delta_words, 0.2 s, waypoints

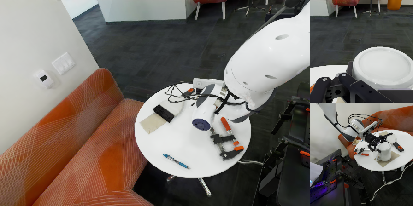R 195 606 646, 36 26 90, 93 2 -37, 86. Camera 718, -15 72 68, 98 20 0

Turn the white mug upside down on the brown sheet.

R right 6 away 5 tipaway 1 cw 2 tipright 1 close 40
